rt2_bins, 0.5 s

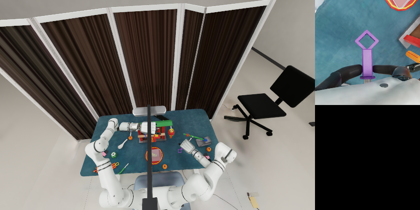R 353 -243 204, 31 13 -94, 68 66 32, 15, tips 2 106 106, -9 119 135, -14 82 80, -29 82 69, -48 84 66. L 350 -16 474, -5 -45 -89, -30 -85 44, 42, tips -4 93 116, 13 128 139, 14 82 76, 29 81 63, 47 85 58. Camera -106 -20 1255, 69 -2 -73, -7 -100 -4

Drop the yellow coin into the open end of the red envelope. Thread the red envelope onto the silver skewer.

0 138 155 165 76 87 165 255 128 128 128 128 128 128 128 128 128 128 128 128 128 128 128 128 128 128 128 128 128 255 128 128 128 128 128 128 128 128 128 128 128 128 128 128 128
